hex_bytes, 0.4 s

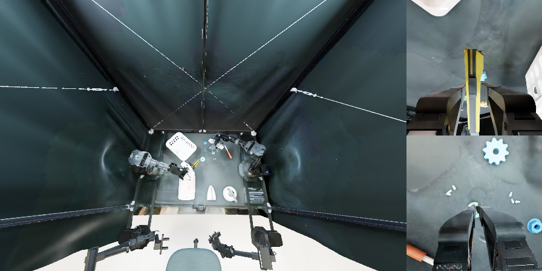R 114 1144 408, -26 90 -36, -81 0 59, 1. L -68 1152 260, 41 82 40, -70 0 71, 20. Camera 1259, 1 89 45, 100 -2 0

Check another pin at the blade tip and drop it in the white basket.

A408777FD64B808B55FFF800800800800800800FFF
